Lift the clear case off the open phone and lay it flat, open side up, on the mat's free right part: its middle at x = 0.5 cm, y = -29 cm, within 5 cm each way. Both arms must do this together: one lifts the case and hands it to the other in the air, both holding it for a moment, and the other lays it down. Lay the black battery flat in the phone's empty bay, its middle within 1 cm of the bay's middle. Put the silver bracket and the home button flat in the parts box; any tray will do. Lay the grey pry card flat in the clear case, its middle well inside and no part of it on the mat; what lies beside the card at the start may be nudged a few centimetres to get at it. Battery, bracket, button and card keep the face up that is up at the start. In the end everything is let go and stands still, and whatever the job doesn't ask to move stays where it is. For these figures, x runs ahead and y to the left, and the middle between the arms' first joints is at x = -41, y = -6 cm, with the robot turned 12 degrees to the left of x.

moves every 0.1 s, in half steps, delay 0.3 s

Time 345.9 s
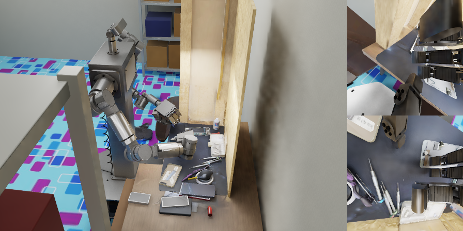C534 R519819615506600494451498413077e465752535 L502817677522597504586482453000e402776752

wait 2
R499502498
R497504497
R497504497
R497502497
R497502497
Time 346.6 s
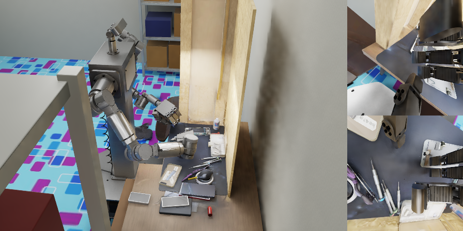C534 R519819614507600494452498412078e465752535 L502817677522597504586482453000e402776752

hold
R499504498
R500504500
R500504500e494512507
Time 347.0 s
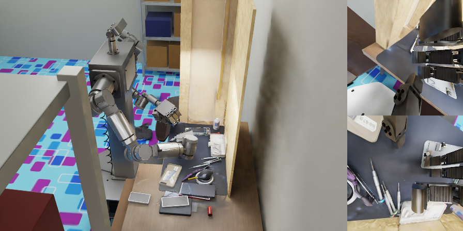C534 R519819614507600494452498412078e465752534 L502817677522597504586482453000e402776752

R499506498e494512507
R499508498
R500506500
hold
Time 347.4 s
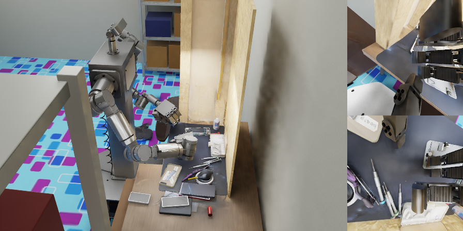C534 R519820613507600493452497412078e464753535 L502817677522597504586482453000e402776752

hold
R500504500
R500506500
R500506500
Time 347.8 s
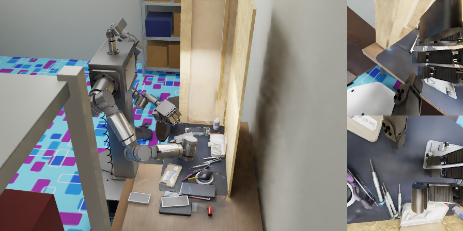C534 R518821613507600493452498412078e464754536 L502817677522597504586482453000e402776752

R500504500
R500500500
hold
hold
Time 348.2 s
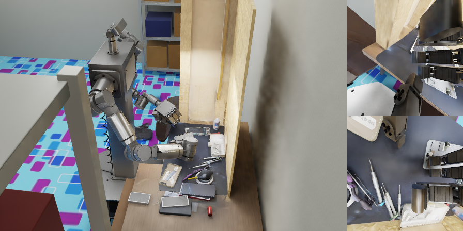C534 R519821614507600494452498412077e464754536 L502817677522597504586482453000e402776752

R500500500
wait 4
R500496500
R500494500
hold
R496500500
R494500501
R496500500
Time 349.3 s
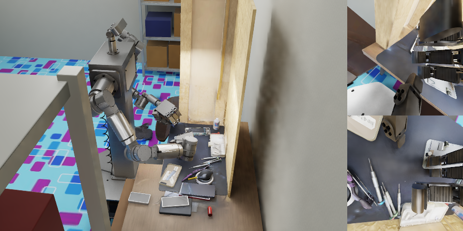C534 R519821614507600494452498412078e464754536 L502817677522597504586482453000e402776752

R497498499
R496500500
R494500501
R494500501
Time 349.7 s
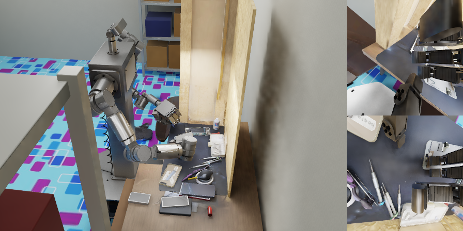C534 R518821614507600494452498412078e464754535 L502817677522598504586482453000e402776752

R496500500
R496500500
R496498500
R496498500
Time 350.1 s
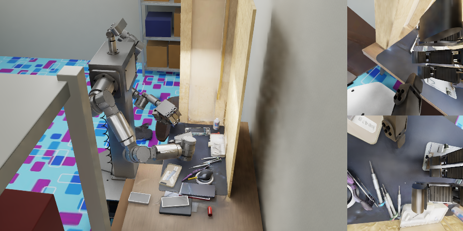C534 R517821614508600494452498412078e463755534 L502817677522598504586482453000e402776752

R496500500
R494500501
R494500501
hold
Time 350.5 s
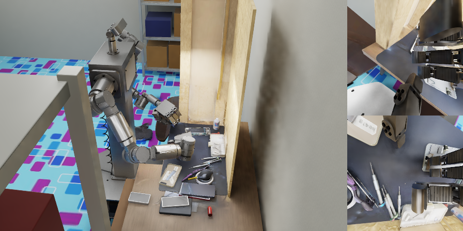C534 R516821613508599494452498412078e462755533 L502817677522598504586482453000e402776752

R497500499
R496500500
R494500501
R493500499
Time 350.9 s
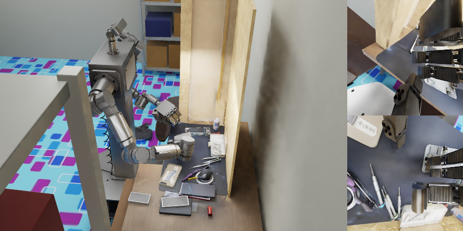C534 R516821614508600494452498412078e462755533 L502817677522598504586482453000e402776752

R496500500
hold
hold
hold
